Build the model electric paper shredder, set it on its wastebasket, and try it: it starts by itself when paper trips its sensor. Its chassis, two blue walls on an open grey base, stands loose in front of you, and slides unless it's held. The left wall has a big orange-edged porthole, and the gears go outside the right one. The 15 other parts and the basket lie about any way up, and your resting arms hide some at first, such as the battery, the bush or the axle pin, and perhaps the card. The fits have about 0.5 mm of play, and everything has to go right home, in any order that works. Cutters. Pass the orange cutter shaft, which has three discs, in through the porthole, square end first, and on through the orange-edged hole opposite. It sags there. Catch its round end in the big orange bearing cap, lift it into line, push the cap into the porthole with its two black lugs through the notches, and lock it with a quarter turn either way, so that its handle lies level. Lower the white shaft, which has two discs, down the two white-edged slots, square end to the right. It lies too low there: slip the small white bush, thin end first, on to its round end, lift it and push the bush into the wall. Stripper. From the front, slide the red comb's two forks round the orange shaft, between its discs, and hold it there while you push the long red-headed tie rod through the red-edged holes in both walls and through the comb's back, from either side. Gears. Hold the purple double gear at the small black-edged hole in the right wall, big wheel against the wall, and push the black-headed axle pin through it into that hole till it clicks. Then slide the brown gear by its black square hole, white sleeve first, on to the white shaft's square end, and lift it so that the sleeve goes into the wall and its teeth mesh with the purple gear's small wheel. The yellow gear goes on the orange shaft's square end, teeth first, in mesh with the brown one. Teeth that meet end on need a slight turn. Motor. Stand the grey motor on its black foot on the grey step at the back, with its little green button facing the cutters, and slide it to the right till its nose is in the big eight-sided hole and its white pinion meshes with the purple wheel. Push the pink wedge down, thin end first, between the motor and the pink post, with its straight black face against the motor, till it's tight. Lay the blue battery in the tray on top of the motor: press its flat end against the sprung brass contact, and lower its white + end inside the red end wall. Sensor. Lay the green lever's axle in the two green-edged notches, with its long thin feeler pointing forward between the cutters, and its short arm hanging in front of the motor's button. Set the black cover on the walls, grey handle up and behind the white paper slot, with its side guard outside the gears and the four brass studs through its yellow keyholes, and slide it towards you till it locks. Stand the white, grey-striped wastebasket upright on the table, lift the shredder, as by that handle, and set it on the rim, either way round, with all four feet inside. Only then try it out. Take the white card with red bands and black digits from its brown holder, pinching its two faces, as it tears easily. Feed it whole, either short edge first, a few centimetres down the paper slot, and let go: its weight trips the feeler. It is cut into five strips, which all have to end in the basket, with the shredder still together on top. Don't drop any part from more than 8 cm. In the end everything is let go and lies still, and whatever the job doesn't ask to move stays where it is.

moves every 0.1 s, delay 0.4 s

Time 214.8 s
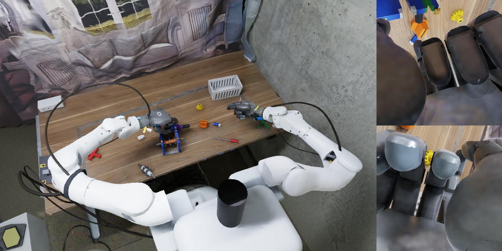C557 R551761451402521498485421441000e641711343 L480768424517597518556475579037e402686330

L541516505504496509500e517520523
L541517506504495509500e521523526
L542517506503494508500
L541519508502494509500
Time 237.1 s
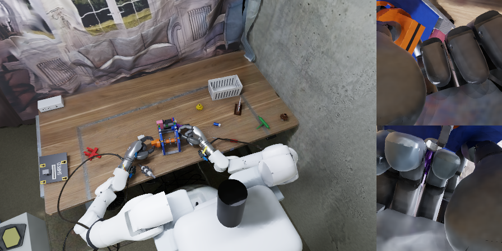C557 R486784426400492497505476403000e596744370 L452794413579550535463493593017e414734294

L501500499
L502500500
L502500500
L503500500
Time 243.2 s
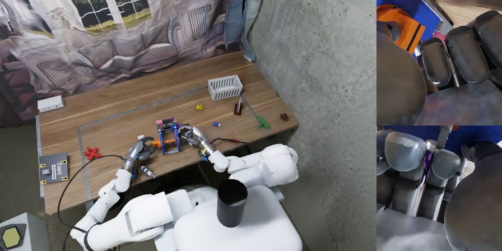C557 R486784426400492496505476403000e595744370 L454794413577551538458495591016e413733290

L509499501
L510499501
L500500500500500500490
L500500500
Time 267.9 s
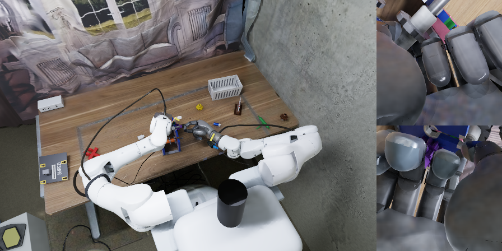C557 R494777427402516488502447415000e621718377 L471781428489598486470510595017e415715336

L500507499
L501508500
L500508500
L500508499
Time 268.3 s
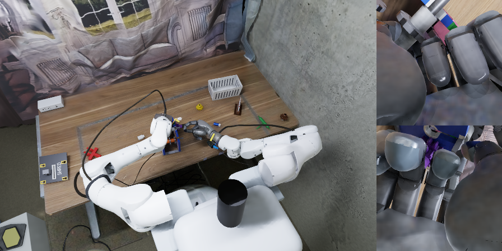C557 R494777427402516488502447415000e621718377 L471783428489598486470510595017e415716336

L500508499
L500507499
L501508500
L501508500
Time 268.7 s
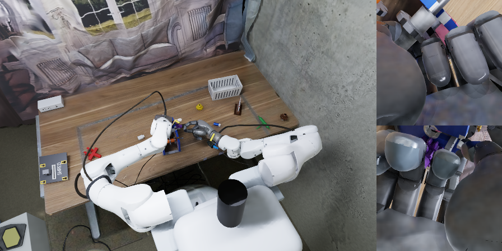C557 R494777427402516488502447415000e621718377 L471785428489598486470510595017e415717336

L500507499
L500507499
L500508500
L500508499
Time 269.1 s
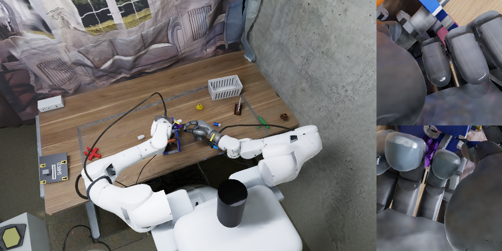C557 R494777427402516488502447415000e621718377 L471788428489598486470510595017e416718335

L501505499
L501503499
L500500500
hold
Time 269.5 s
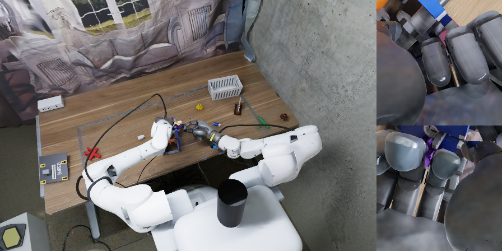C557 R494777427402516488502447415000e621718377 L471790428489598486470510595017e416719335

hold
hold
L500502500
L500504500
L500503500
L500500500
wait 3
L500501500500501501490
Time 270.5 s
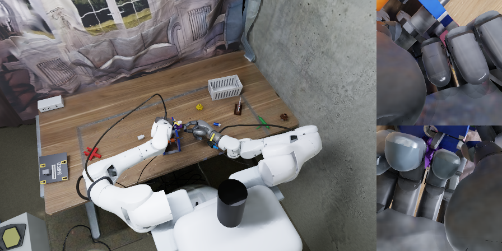C557 R494777427402516488502447415000e621718377 L471790428488598486470510595017e416719335

L500502500501501502490
L500503500
L500504499
L500500500
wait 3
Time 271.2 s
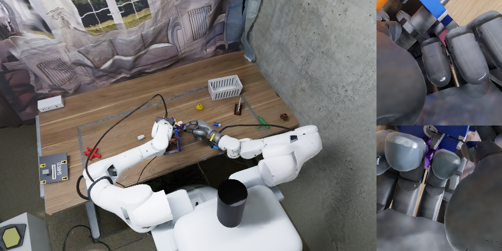C557 R494777427402516488502447415000e621718377 L471790429487598487471509595017e417719335

L500502499
L500503499
L500504499
L500504499
L500500500
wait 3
L501500500
hold
L501500499
L501500498
L499501498
L498503499
L498503501
L499502502
L501502502
L500500500
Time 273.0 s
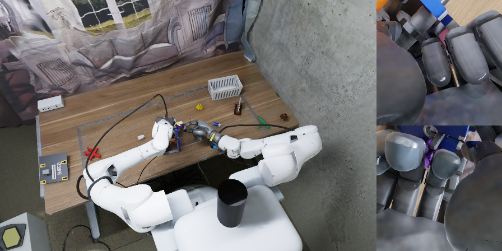C557 R494777427402516488502447415000e621718377 L471790429486598488471508595017e417719336

L500500500
hold
hold
L499501499500501500490
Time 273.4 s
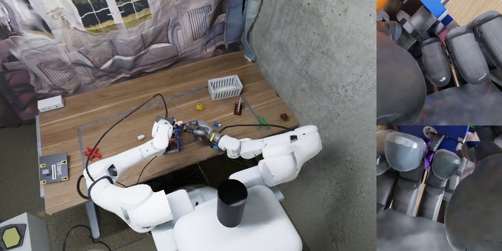C557 R494777427402516488502447415000e621718377 L472790429487598487471508595017e417719336

L499502497
L499503498
L499505498
L499505498
L499505498
L500500500
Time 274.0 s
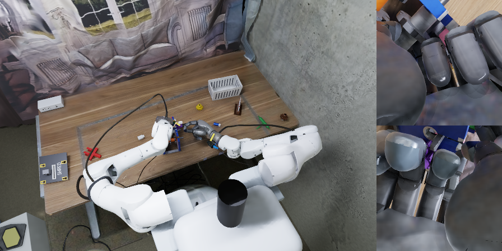C557 R494777427402516488502447415000e621718377 L472790429486598488472508596017e417719336

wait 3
L499501499
L499503498501500500490
L499504498
L499505498
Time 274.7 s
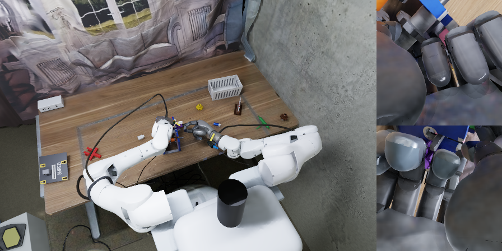C557 R494777427402516488502447415000e621718377 L472790429486598488472508596017e417719335

L499505498
L500500500
hold
hold
hold
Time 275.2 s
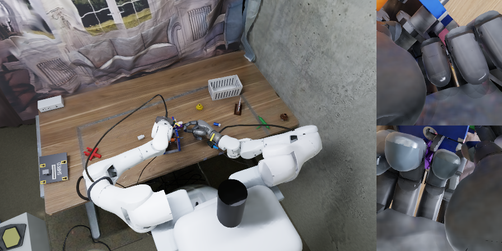C557 R494777427402516488502447415000e621718377 L472790429487598489472507596017e417719335

hold
L501500500
L502500501
L501500499
L501500496
L499502497
L496503499
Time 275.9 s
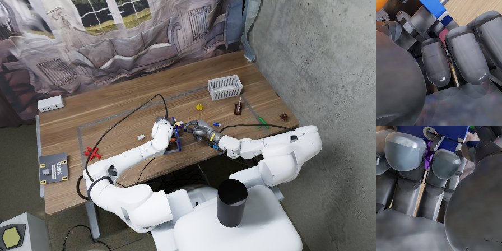C557 R494777427402516488502447415000e621718377 L472790430486598488472507596017e417719335

L497503502
L498503503
L501503502
L503502500
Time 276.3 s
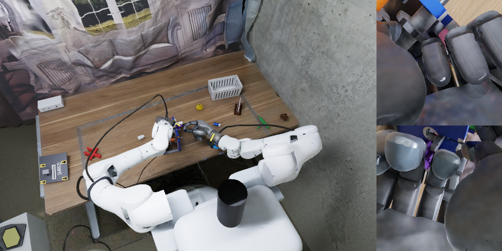C557 R494777427402516488502447415000e621718377 L472790429486598489472507596017e417719335

L500500500
hold
hold
hold
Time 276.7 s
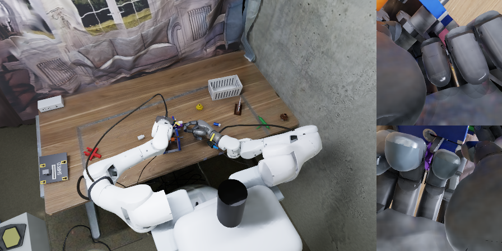C557 R494777427402516488502447415000e621718377 L472790430487598489472507596017e417719335

L500501498
L499502497501501500490
L499504497
L499506497
L499505497
L500500500
hold
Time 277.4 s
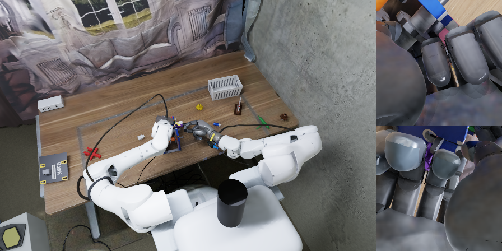C557 R494777427402516488502447415000e621718377 L472790430487599490473506596017e417719335

hold
hold
L499502498
L499503497
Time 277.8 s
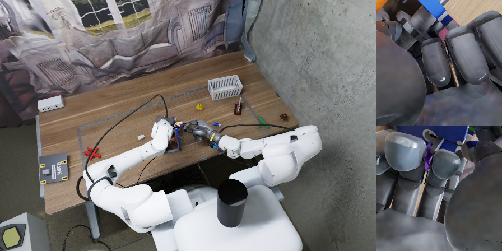C557 R494777427402516488502447415000e621718377 L472790430486599490473506596017e417719335

L499504497
L499506497
L499506497
L499505497
L500500500
hold
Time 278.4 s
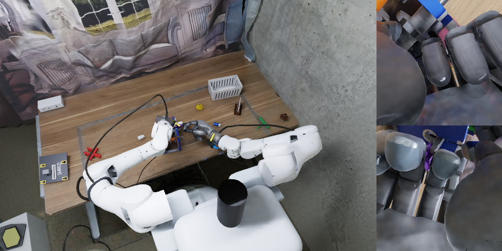C557 R494777427402516488502447415000e621718377 L472790430486599490473506596017e417719335

hold
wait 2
L500500500501500500514
L500500500501500500509
L500501500500500500507
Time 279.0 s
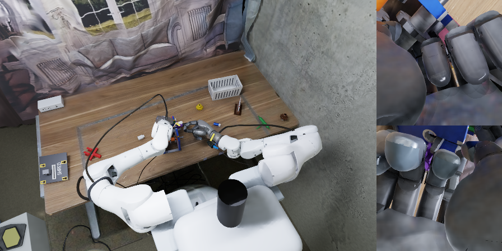C557 R494777427402516488502447415000e621718377 L472790430486599490473506596017e417719335

L501501498
L501501498
L501501498
L501501498
L501501498
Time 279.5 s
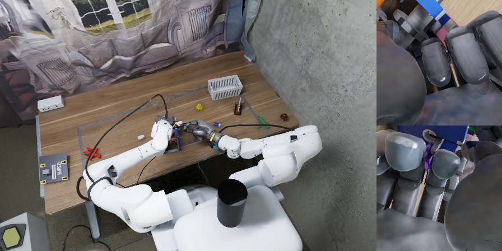C557 R494777427402516488502447415000e621718377 L471789431486599490472505596021e417719335

L501501498
L501501498
L501497498
L501494498
L501488499
L501484501
L500476503
L499470505
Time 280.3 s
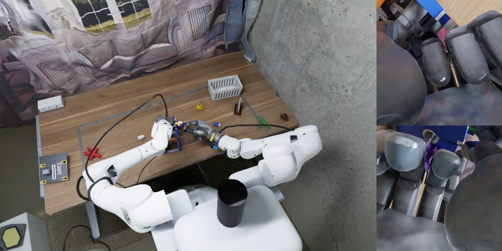C557 R494777427402516488502447415000e621718377 L472789430486599490473506596021e416719335

L498477506
L499487506
L499494503
L499495503
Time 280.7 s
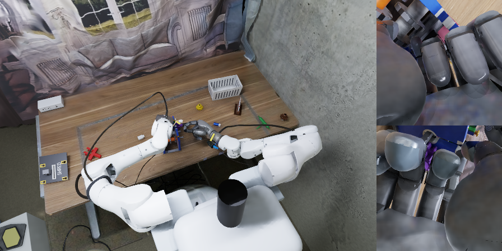C557 R494777427402516488502447415000e621718377 L472783429486598488473508596021e415717336

L499495503
L499495503
L500496503
L500497502
L500498501
hold
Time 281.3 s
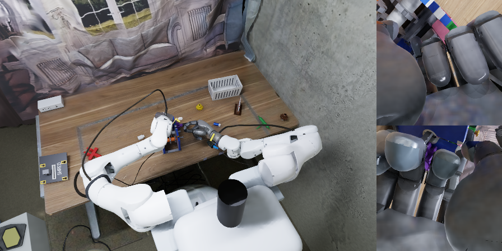C557 R494777427402516488502447415000e621718377 L472781430486598489473507596021e415715336

hold
hold
hold
L495488500501499499520
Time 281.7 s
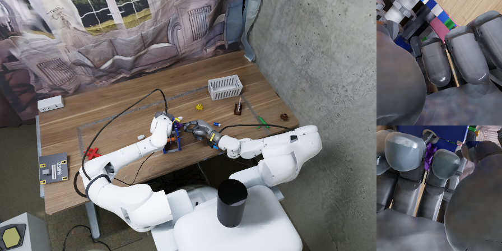C557 R494777427402516488502447415000e621718377 L472780430486599490473506596021e415715336

L491477499502499498520
L478472499506496494510
L468474497509493491500
L462493494509491489500
L464510492509491488500
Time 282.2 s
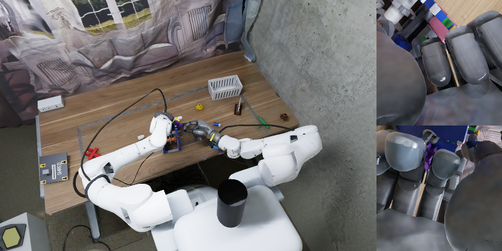C557 R494777427402516488502447415000e621718377 L471776430488599491472505596039e412714333

L466525490509490488500
L467531490509490487500
L470536489508491488500
L468538489508491489500
